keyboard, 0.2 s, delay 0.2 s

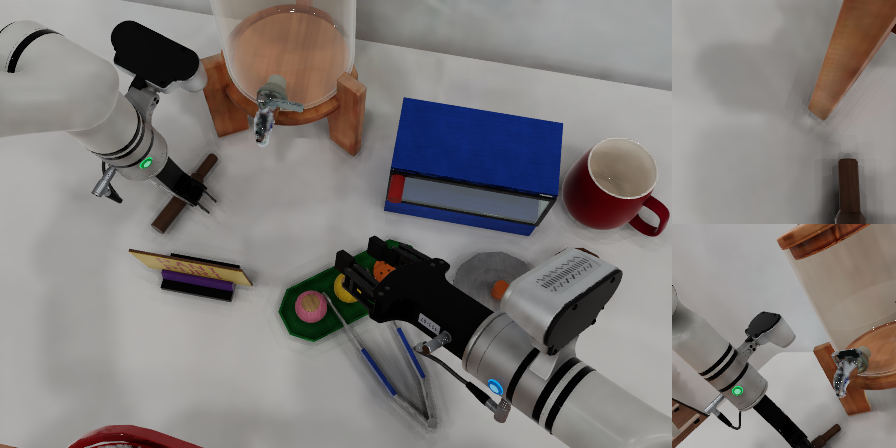R 28 580 212, -68 35 64, 73 46 51, 36. L -186 738 356, 9 98 15, 86 0 -51, 18. Camera 754, 0 92 39, 100 0 0

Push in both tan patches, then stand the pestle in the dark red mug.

R> x1 L> x8
